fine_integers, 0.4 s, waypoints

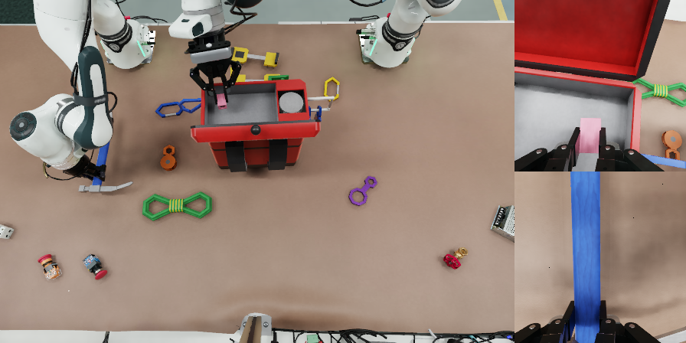R 541 -534 60, 2 0 -100, -2 100 0, 29. L 403 -84 333, 50 10 -86, 20 -98 1, 23. Camera 863 31 1039, -33 -2 -94, -1 100 -2
54114,-53430,6035,-303,31224,43,2862,40288,-8413,33300,-29695,-3094,-8154,2317

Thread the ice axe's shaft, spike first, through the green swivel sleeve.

53119,-53756,6444,-7,31407,4,0,39985,-7837,33979,-29684,-3017,-7867,0
